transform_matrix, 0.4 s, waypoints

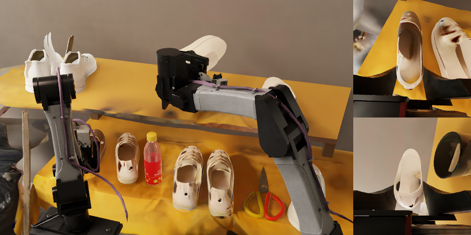R 394 101 397, 96 -30 -1, 0 2 -100, 66. L 284 436 34, 87 22 -45, 25 -97 1, 66. Camera -592 -130 827, 82 23 -52, 27 -96 0
right matrix: -0.296 -0.003 0.955 0.394 -0.955 0.025 -0.296 0.101 -0.023 -1.000 -0.010 0.397; gripper: 0.066
left matrix: 0.429 0.250 0.868 0.284 0.121 -0.968 0.218 0.436 0.895 0.011 -0.446 0.034; gripper: 0.066

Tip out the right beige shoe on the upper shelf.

right matrix: -0.297 0.000 0.955 0.393 -0.954 0.027 -0.297 0.100 -0.025 -1.000 -0.008 0.402; gripper: 0.026
left matrix: 0.449 0.274 0.851 0.274 0.136 -0.962 0.238 0.435 0.883 0.009 -0.469 0.029; gripper: 0.026
